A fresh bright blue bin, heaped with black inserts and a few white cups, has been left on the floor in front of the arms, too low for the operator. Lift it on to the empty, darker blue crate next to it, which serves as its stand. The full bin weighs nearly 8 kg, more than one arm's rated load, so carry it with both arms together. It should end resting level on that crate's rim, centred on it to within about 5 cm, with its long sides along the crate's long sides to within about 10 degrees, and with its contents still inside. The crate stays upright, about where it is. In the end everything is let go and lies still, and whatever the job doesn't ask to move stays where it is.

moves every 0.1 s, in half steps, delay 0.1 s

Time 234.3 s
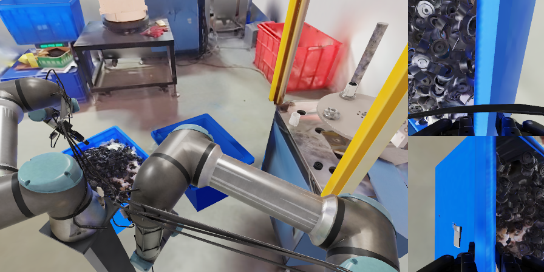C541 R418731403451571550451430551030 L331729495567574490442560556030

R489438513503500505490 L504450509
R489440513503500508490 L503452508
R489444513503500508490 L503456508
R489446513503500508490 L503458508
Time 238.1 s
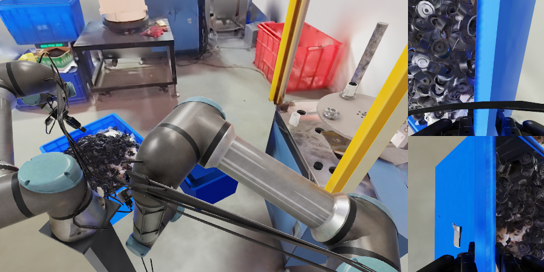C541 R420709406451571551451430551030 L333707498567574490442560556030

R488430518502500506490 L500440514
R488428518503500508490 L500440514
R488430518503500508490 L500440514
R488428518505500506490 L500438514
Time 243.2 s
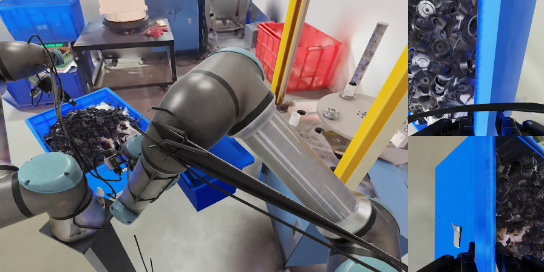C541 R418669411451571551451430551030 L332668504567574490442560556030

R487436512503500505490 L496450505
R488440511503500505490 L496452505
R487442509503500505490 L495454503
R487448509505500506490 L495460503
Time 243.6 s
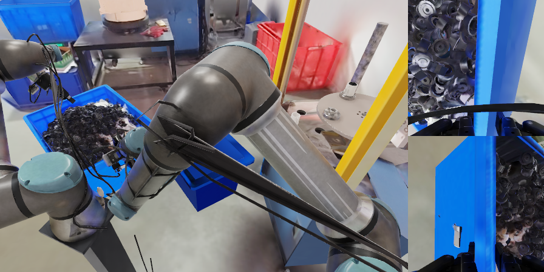C541 R417665412451571551451430551030 L331663504567574490442560555030

R487454509503500508490 L497466502
R489460508503500508490 L497472502
R489464508503500508490 L498478504
R489468508505500506490 L500480503
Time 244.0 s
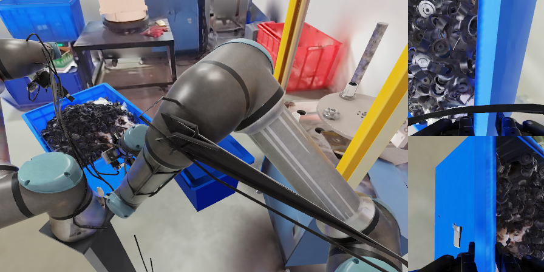C541 R417663412451571551451430551030 L331661504567574490442560555030

R489468508503502505490 L500482503
R490470507503502505490 L500482503
R490470507503502505490 L500482503
R489470508505500506490 L500484503
R487470507503500508490 L500484503
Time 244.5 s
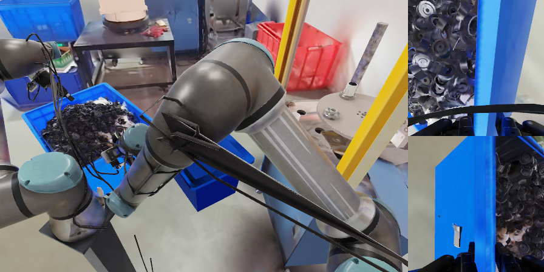C541 R417662412452571551451430552030 L331661504567574490442560555030

R487470507503500508490 L500484503
R487470507503500508490 L500484503
R487470507503500508490 L500484503
R489470508505500506490 L500484503
R489470508505500506490 L500484503
R490470507505500506490 L502484503
R491470509505500506490 L502484503
R496470508505502506490 L509484506
R499472508505502506490 L512484506
R503472508505502506490 L521486509502502499490
R507470510503504508490 L527486510
R511470509503504508490 L535486514
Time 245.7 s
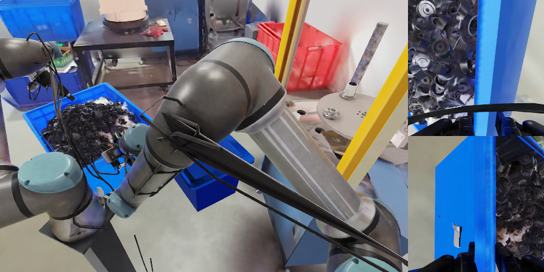C541 R418662412452571551451430551030 L332661505567574489443560556030

R514470509503504508490 L540484515503504498490
R513470511505504506490 L537484513
R514470509505504506490 L538484515
R515470511505504506490 L540484515502504499490
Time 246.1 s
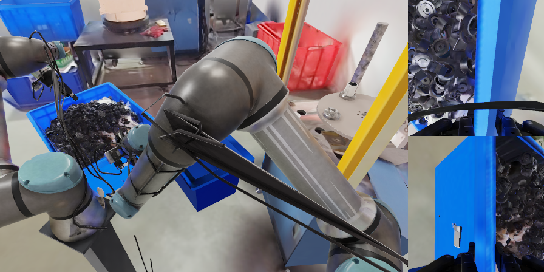C541 R421662412452571552452430552030 L336661506567573489444560557030

R515470511505504506490 L542486517
R518470512505506506490 L544486517502504499490
R520470510505506506490 L546486516
R520470510505506506490 L549486517502504499490
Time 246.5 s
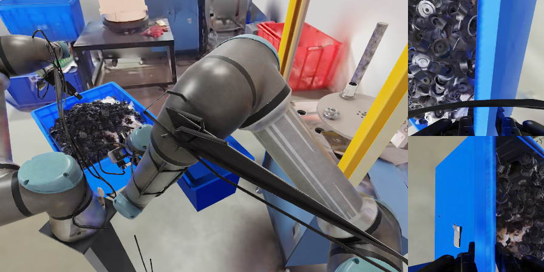C541 R424662412453571552453430553030 L341661508567573488445560558030

R521470512503506508490 L549486517
R521470512503506508490 L549486517502504499490
R521470512503506508490 L549486517
R515470511505504506490 L539484514
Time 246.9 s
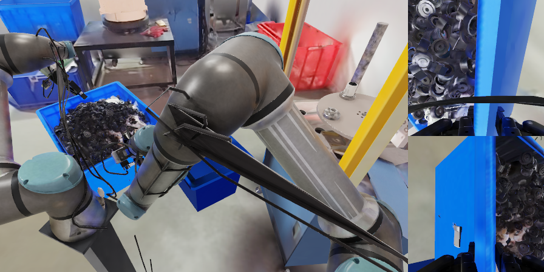C541 R427662413454571553454430554030 L346661509566573487446560559030

R513470511505504506490 L537484513502504499490
R513470511505504506490 L534484513
R513470511505504506490 L534486513
R513470511505504506490 L534486513502504499490
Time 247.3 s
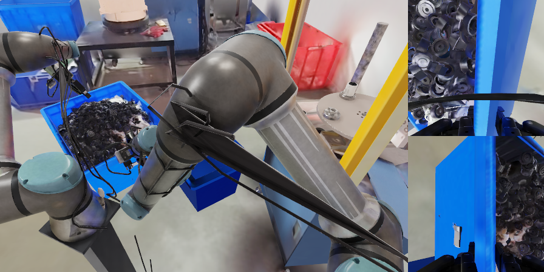C541 R430662413455571554455430555030 L351661511566573486447560560030

R508470511505502506490 L527486510
R505470511505502506490 L527486510
R505470511505502506490 L524486510
R504472509505502506490 L524486510
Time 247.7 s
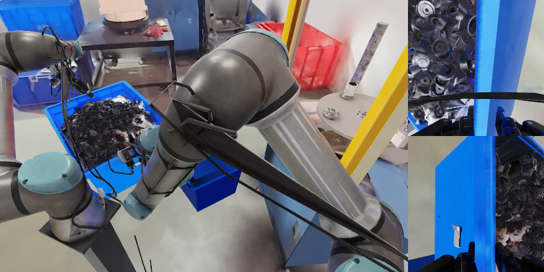C541 R433662413456571554455430555030 L354661512566573485447560560030

R504472509505502506490 L524484510
R503472510505502506490 L523484508502502499490
R500470510505502506490 L520484508
R500470510503502508490 L517484507
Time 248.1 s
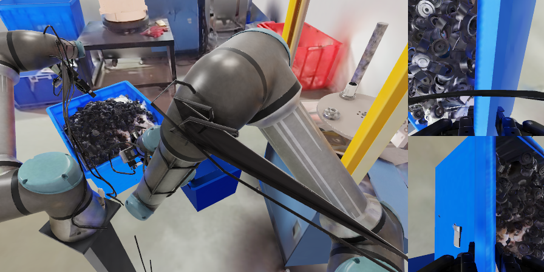C541 R434662413456571555455430555030 L357661513566574484448560561030

R500470510503502508490 L516486506
R500472510503502508490 L516486506
R500472510505502506490 L515486507
R497472510505502506490 L513486505
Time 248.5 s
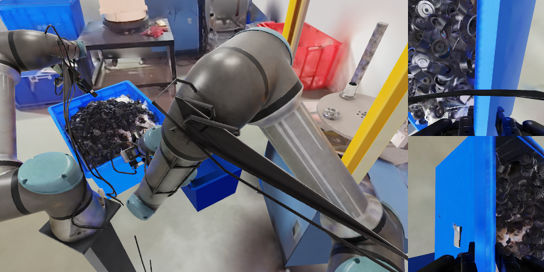C541 R436662413456571555456430556030 L358661513566574484448560561030

R497472510505502506490 L513486505
R497470510505502506490 L513484505
R495470511505502506490 L511486505
R495470511505502506490 L511486505
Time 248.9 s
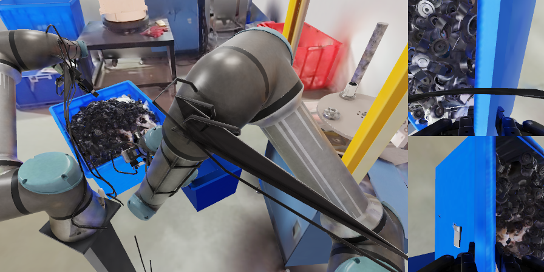C541 R436662413456571555456430556030 L360661514566574484448560561030

R495470511505502506490 L511486505500502500490
R495472511505502506490 L511486505
R495472511505502506490 L511486505
R495472511505502506490 L511486505
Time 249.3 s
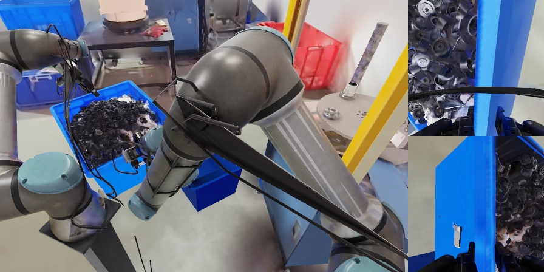C541 R437662413457571555456430556030 L361660514566574484448560561030

R497472510505502506490 L510488503
R497472510505502506490 L510488503
R497470510505502506490 L510488503
R494470509505500506490 L507488503
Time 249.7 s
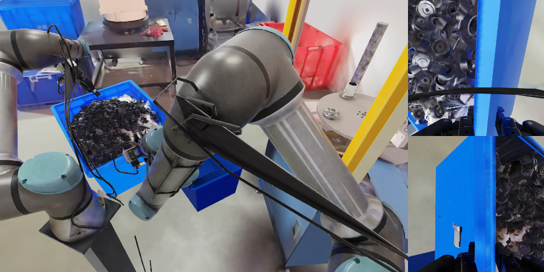C541 R438662414457571556457430556030 L362660514565574483449560562030

R494472509505500506490 L507488503
R491472509505500506490 L504488502
R491472509505500506490 L504488502
R491472509505500506490 L503488500
R489472508505500506490 L503488500
R489472508505500506490 L503488500
R489472508505500506490 L503488500
R489472508505500506490 L503488500
R489472508505500506490 L503488500
R489472508503500508490 L503488500
R489472508503500508490 L503486500
R489472508503500508490 L503486500
R490472510505500506490 L503486500
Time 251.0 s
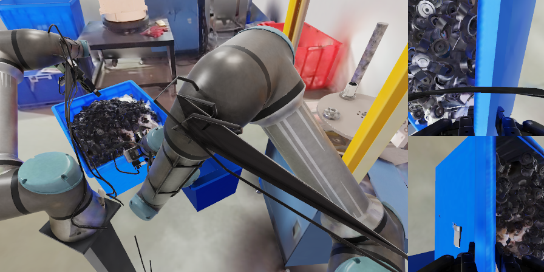C541 R438662414457571556457430556030 L362661515565574483449560562030

R490472510505502506490 L501486502
R490472510505502506490 L501486502
R491472509505502506490 L505486504
R494472509505502506490 L508486504
R497472510505502506490 L513486505
R501472509505502506490 L520486508502502499490
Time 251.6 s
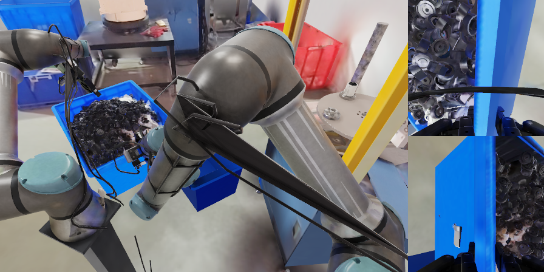C541 R438662414457571556457430557030 L362660515565574483449560562030

R507472510503502505490 L530486511
R514472512503504505490 L538486512
R511472512503502505490 L533486511
R514472512505504506490 L537486513502502499490
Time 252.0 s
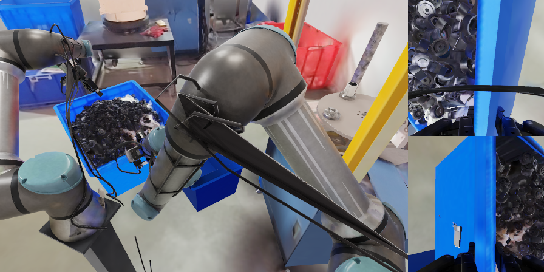C541 R440662414458571556457430557030 L365661515565574482449560562030

R515474511505504506490 L539486514500504497490
R518474512505504506490 L544486513
R513472511505504506490 L535486512
R514472512505504506490 L538486512
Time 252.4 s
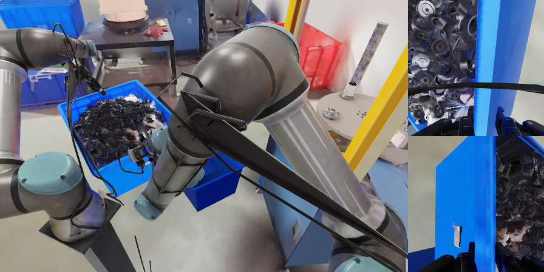C541 R443662414458571556458430557030 L369660517565574482450560563030

R515472511505504506490 L539488514502502499490
R519472513505504506490 L545488515
R519474513505504506490 L545488515502504499490
R519472513505504506490 L545488515
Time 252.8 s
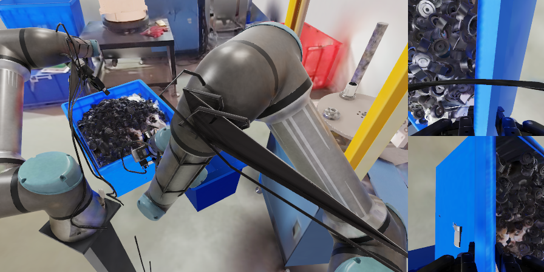C541 R446662414459571557458430558030 L374660518565574481451560563030

R520472515505504506490 L548484515
R522472514505504506490 L549484517502504499490
R522472514505504506490 L550486515
R522472514505504506490 L550486515502504499490
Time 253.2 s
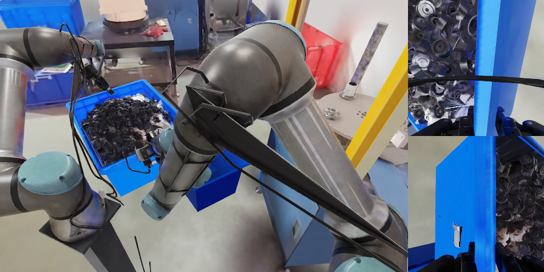C541 R450662415460571558459430559030 L379661520564574480452560564030

R523474515505504506490 L550486515
R525474514505504506490 L550486515502504499490
R525474514505504506490 L550486515
R525474514505504506490 L550486515500504497490
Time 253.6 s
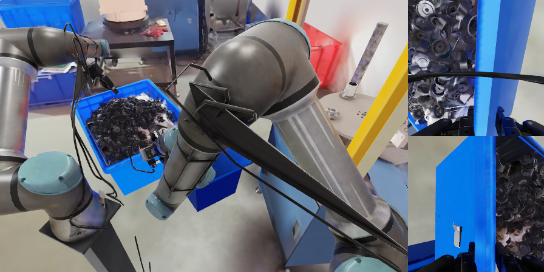C541 R454662415461571558460430559030 L384660521564574479453559565030

R525472514505504506490 L550486515
R522472514505504506490 L550486515
R522474514505504506490 L550488515500504497490
R515474511505504506490 L541490512
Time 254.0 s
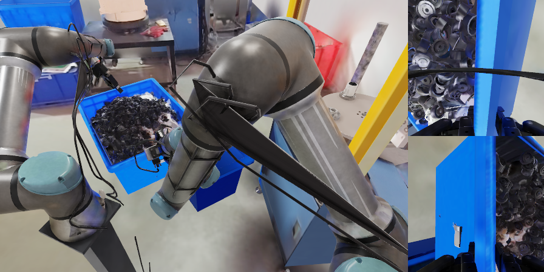C541 R458662416462571559461430560030 L390660523564574478454560566030

R514474512505504506490 L538490512
R511474512505504506490 L534490510
R512474513505504506490 L533492511
R512474513503502505490 L531492509
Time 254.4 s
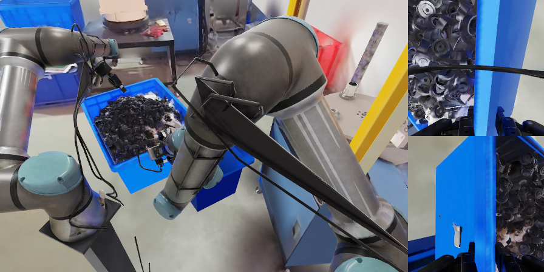C541 R460662416462571559462430560030 L394660524564574477455560566030

R509474513503502505490 L531492509502502499490
R507474513505502506490 L526490509
R505474511505502506490 L525492507
R505476511506502505490 L525492507
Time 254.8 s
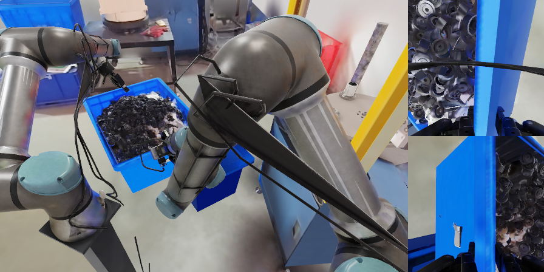C541 R463662417463571559463430561030 L397660525563574477455559567030

R504474512506502505490 L522492506
R504474512506502505490 L520492508
R501474512506502505490 L519492506
R501474512505502506490 L516492506
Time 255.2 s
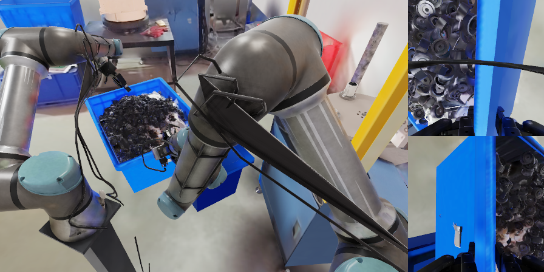C541 R464662417463571560463430561030 L400660526563574477455559567030

R501474512505502506490 L516490506
R498474511505502506490 L515490504
R498474511505500506490 L513490505500502497490
R498474511505500506490 L513492505
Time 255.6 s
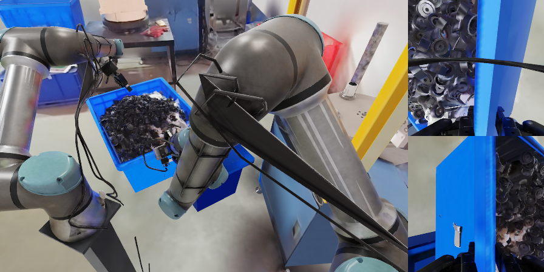C541 R465662417464571560463430561030 L401660526563574477455559567030

R498474511505500506490 L513492505
R497474510505500506490 L513492505
R497474510505502506490 L512490503
R495474511505502506490 L512490503
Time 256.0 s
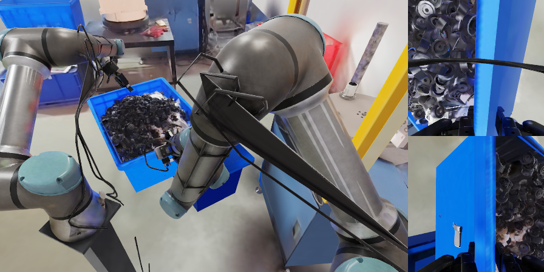C541 R466662417463571560463430561030 L402660526563574476456559567030

R495474511505502506490 L512490503
R495474511506502505490 L511490505
R495474511505502504490 L512490503
R498474511506500505490 L512490503
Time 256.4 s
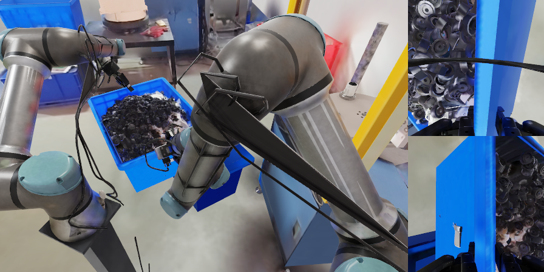C541 R467663417464571560464430561030 L403660527563574476456559568030

R495472511506500505490 L512490503
R495474511505500506490 L510490503
R494474509505500506490 L510490503
R493474510505500506490 L507492503
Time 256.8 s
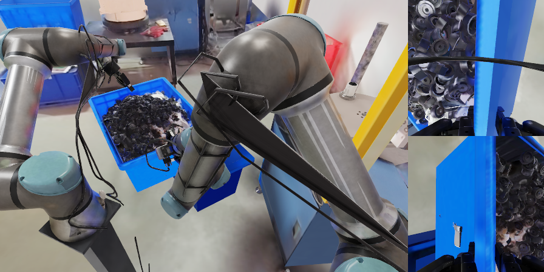C541 R467662418464571560464430561030 L404660527563574476456559568030

R491474509505500506490 L507492503
R491474509505500506490 L506492501
R490474510505500506490 L504492502
R490474510505500506490 L504492502
R490474510503500505490 L504492502
R490474510503500505490 L504490502
R490474510505500504490 L504490502
R490474510505502504490 L504490502
R490474510506502505490 L504490502
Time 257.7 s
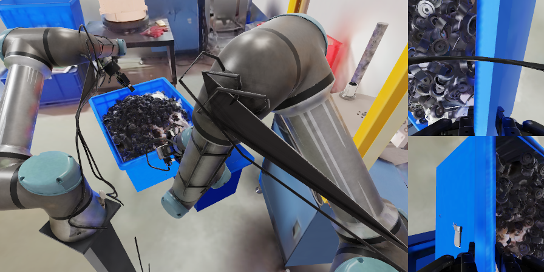C541 R468662418464571560464430561030 L404660527563574476456559568030

R490474510506502505490 L504490502
R490474510505500506490 L504490502
R490474510505500506490 L504492502
R490474510505500506490 L504492502
